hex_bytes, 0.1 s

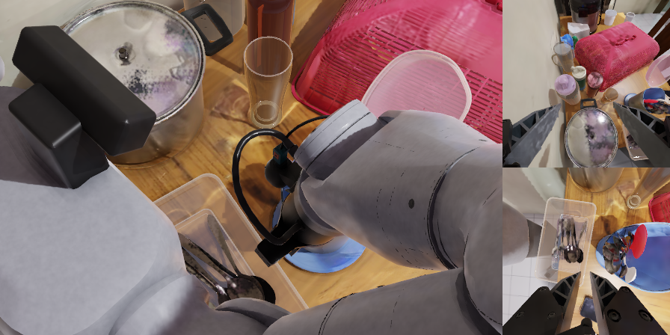R 50 768 298, -17 98 13, 74 4 67, 13. L -121 551 665, 50 82 27, 50 -2 -87, 83. Camera 971, 0 89 45, 100 0 0

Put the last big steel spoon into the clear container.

8338417CD7637587CDD7D800800800800800800000
